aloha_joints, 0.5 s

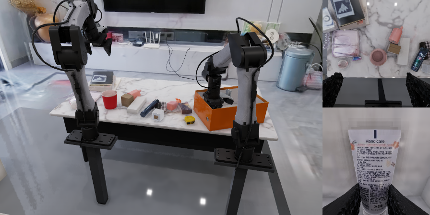R joints 24 103 66 -54 0 88, 278 -186 34, -3 -1 -100, -90 -43 3, 35. L joints 12 78 99 -85 5 11, 273 357 305, 43 1 -90, 1 -100 -1, 94. Camera -706 -149 602, 85 18 -49, 21 -98 0
[0.216, 1.362, 1.720, -1.486, 0.093, 0.188, 1.00, 0.421, 1.804, 1.146, -0.938, -0.002, 1.530, 0.37]

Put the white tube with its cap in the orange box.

[0.216, 1.362, 1.720, -1.486, 0.093, 0.188, 1.00, 0.427, 1.837, 1.151, -0.888, -0.001, 1.537, 0.58]
